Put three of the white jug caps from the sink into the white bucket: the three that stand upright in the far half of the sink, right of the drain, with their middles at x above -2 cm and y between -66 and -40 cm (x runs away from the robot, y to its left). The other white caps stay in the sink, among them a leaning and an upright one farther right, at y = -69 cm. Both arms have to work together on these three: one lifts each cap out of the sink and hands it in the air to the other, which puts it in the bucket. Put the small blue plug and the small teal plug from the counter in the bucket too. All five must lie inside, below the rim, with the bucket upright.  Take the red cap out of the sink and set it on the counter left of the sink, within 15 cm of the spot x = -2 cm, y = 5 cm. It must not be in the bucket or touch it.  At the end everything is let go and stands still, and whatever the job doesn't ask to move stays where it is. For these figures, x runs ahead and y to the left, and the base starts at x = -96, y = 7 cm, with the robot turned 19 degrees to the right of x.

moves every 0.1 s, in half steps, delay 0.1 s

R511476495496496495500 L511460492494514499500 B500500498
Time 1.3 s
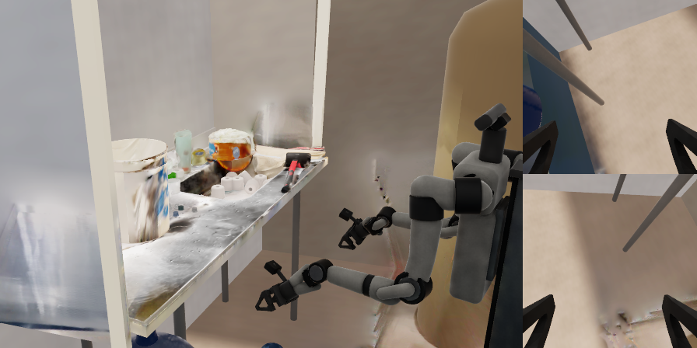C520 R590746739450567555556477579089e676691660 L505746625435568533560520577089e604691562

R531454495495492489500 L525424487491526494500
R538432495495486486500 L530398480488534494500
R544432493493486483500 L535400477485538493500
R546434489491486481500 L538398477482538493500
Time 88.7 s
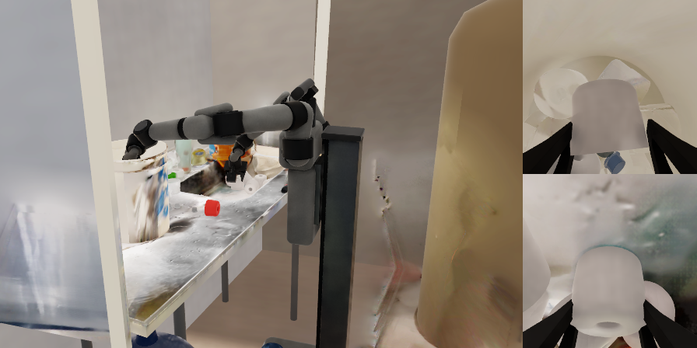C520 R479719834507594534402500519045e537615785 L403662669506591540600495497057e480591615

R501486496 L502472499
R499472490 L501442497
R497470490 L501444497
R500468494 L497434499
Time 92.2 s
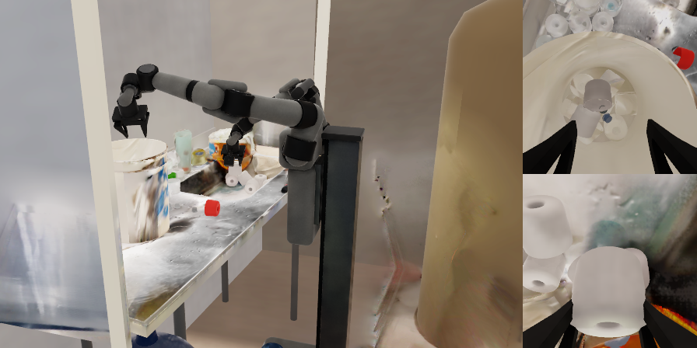C520 R477697827507594533402500520045e545601783 L403616669507591541600494497057e486578621

R493436473486514502490 L513496525509502510500
R486430475487514504490 L513496519510502511500
R491434471484516503490 L513496521510502511500
R492430469482516504490 L514496523510504511500
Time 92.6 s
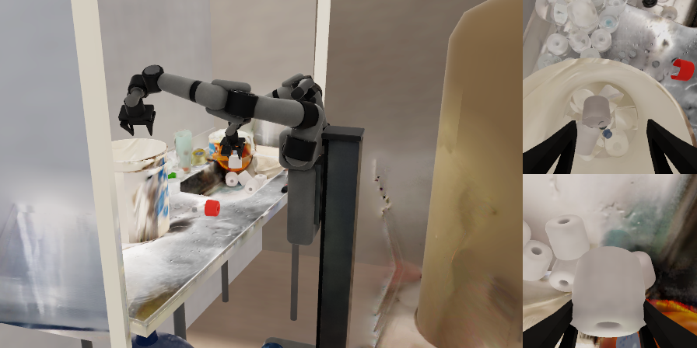C520 R477686820510597521405504530045e548597782 L407616675503588547600499494057e489577618

R492450482490510503490 L507496515507502508500
R491454480490512501490 L509496516507502508500
R490450463484516501490 L511498522510504511500
R484440459482516504490 L515496527513506513500
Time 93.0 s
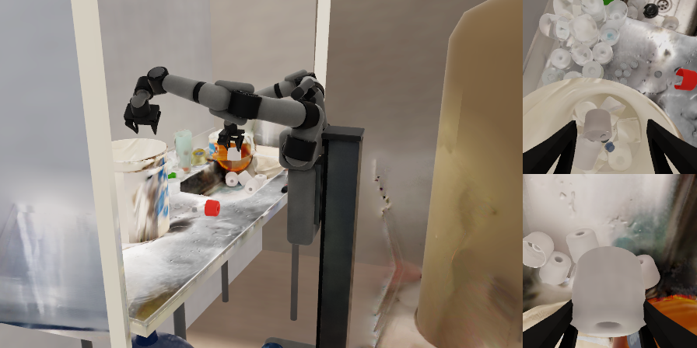C520 R476676815512599510408507539045e551593780 L410615679500585552599505491057e491578614

R478434459482516504490 L515496527513504513500
R479442454480518502490 L518498528513502513500
R480456458482516502490 L517498526512504511500
R476460453482516502490 L518498530513506513500
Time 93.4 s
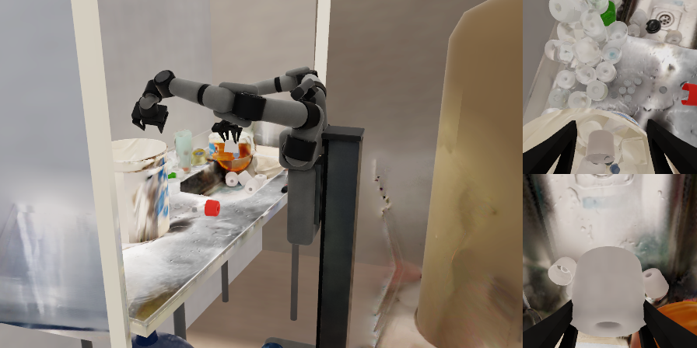C520 R474665806510599494414512550045e551591779 L414615686496580560598514488057e494578611

R472462446480518502490 L518500534515504514500
R478474465488510502490 L514504523509502510500
R479478467490510501490 L514504523509504510500
R478478459484516501490 L517506532514504512500
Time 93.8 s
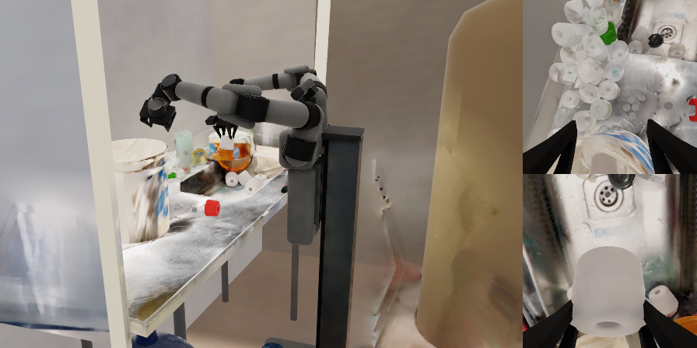C520 R470659798508598482420517557045e549589779 L418615692492575566596523485057e497578608

R469476449482516502490 L526512542517506513500
R466474448482514504490 L524518542514506512500
R470478447482514502490 L521518537514504512506
R471478451482516502490 L521518539514504512506
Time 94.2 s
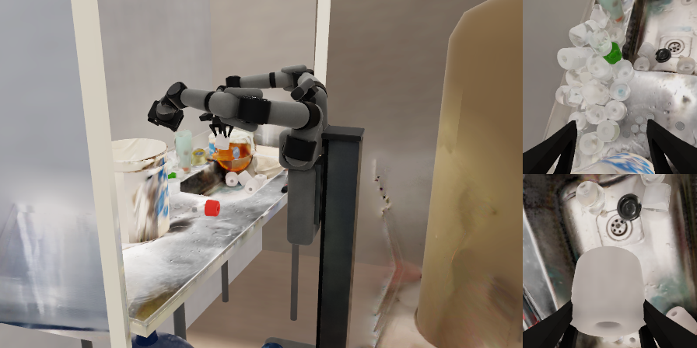C520 R465655787505595468427525563045e547589778 L423617701489566574593534483058e498580606

R469478449482516502490 L524520541514506510507
R467478450482516502490 L523522539514506510500
R467480452484518503490 L521524537514504512505
R468480454484518503490 L521528537513504513500
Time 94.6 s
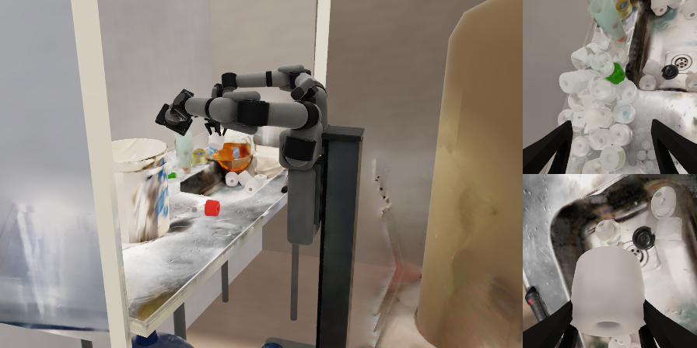C520 R460650776501589455435535567045e543589778 L428620709488557581589542483065e496582606

R470482453482518502490 L521528537512504511505
R467482452482518502490 L523526539512506511500e477522499
R469486451484518501490 L526526542512506511505e471524501
R470484453484516501490 L524526541512506511500
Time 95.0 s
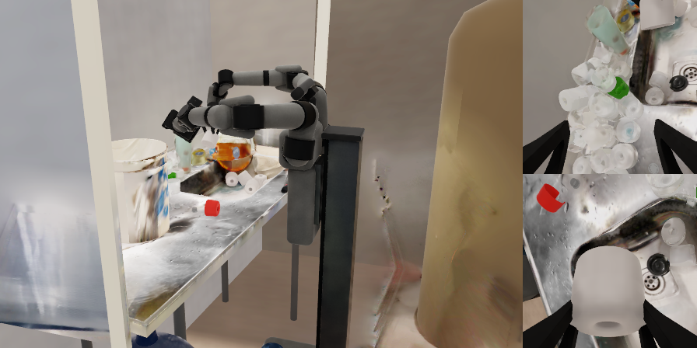C520 R455646766493582444443543570045e541590778 L433626716487549586585550484070e493584606

R470482453482516502490 L522524541513506513506
R470484453482516502490 L524526542512506511505
R481494475492510501490 L517520526508504506500
R482496478494510500490 L514514523508504506500
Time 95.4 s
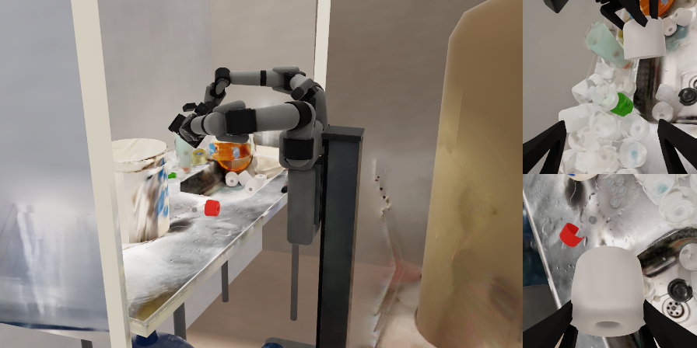C520 R450642756486574435450552570045e538591778 L437630724487541590580558485075e488588607

R481490475492512501490 L513512525509502508500
R480488471490510501490 L517518526506504506500
R487496485494506502490 L515512520505504503500
R488498489496506501490 L509504516506502504506
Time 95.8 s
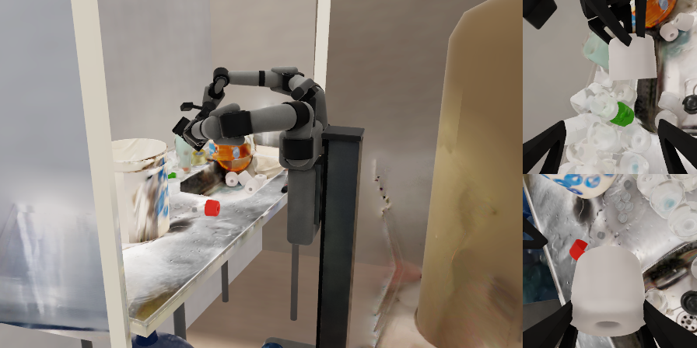C520 R447640751482570431455556569045e537591778 L439633728487537592578561487075e485590609

R488496489496506499490 L509506514506502504506
R488494489496506499490 L511508513503502503500
R487496492496506501490 L508508512503502503500
R489496493496506501490 L508506512504502505500
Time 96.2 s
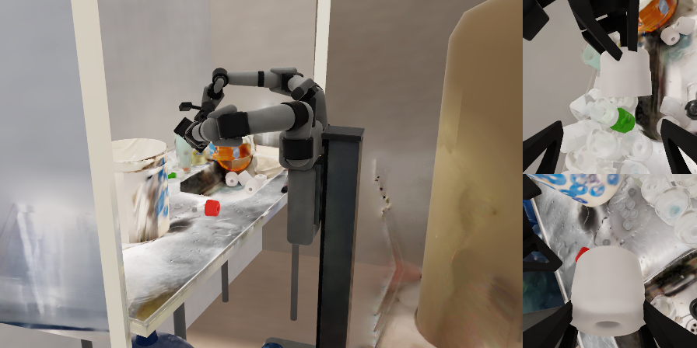C520 R446639748480568429457559569045e536592778 L441634730487534593576563487080e483591610

R489496491496506501490 L508508512
R487496494 L508508510505500503500
R491500499 L504504507
R494500502 L503502503
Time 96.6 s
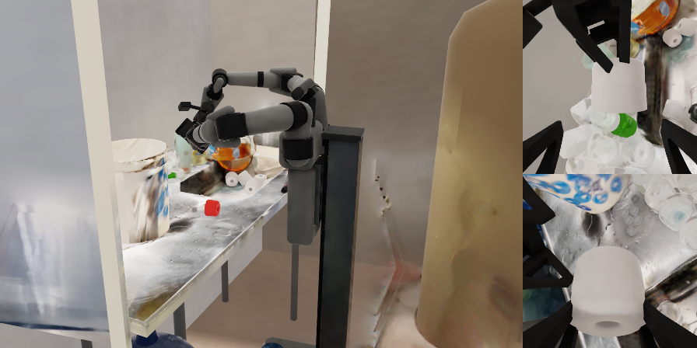C520 R444639746478566428459560568045e535592778 L442635732487532594575565488080e482592611

R495500504
R495500504
R495500504
R495500504
R495500504
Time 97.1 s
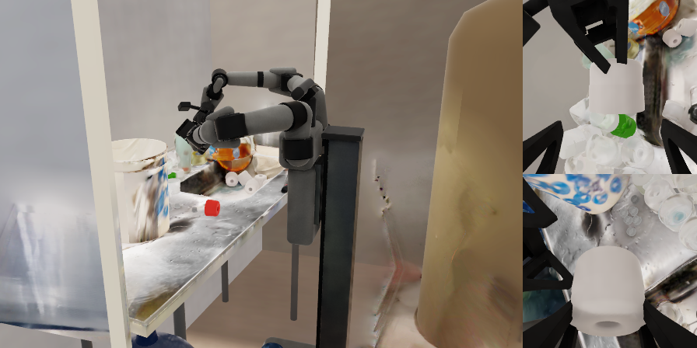C520 R444639746477566429459560569045e535592778 L442635732487532594575565488080e482593611

hold
hold
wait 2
L498506520
L496514539500502500500
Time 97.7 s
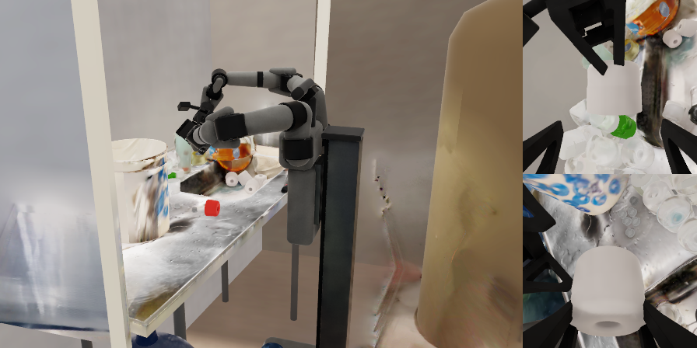C520 R444639746477566429459560569045e535592778 L443635733487531594575565488080e481593612

L494520552
L489520550
L491518549
L490516547
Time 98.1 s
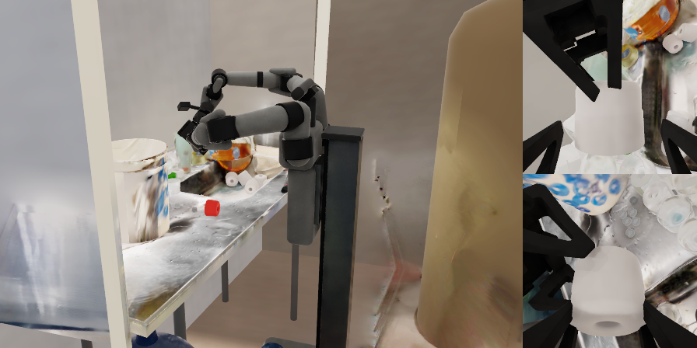C520 R444639746477566429459560569045e535592778 L443639743489531595575565487080e475597619

L490510527500500500460
L494504508500500500460
L491498497499498503465
L494500496498498501484
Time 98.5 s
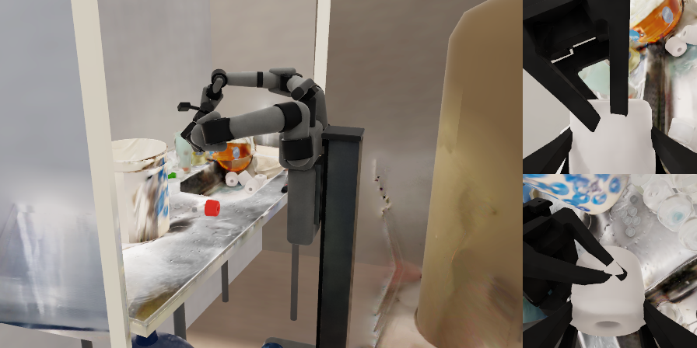C520 R444639746478566429459560569045e535592778 L442640748490530595575565488047e472599624

L495502497498498501486
L494502496498498501486
L495500497498500501486
R500498500498500501524 L495500497
R500498500498500501524
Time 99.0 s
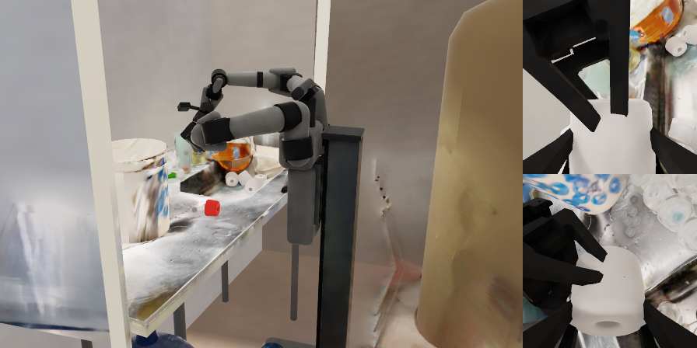C520 R444639746477566429459560569048e535592778 L442640748490530595575565488046e472599624

R500500500500500500517
hold
hold
hold
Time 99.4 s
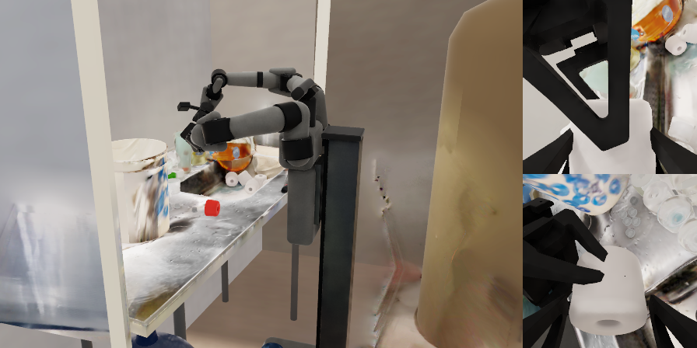C520 R444639746477566429459560569067e535592778 L442640748490530595575565487046e472599623

hold
R509480522 L492506488
R516460543 L481514475
R514460544 L482512477
R516464541503500501500 L483504468495498497490
R524472543504498501500 L484488459490498495490
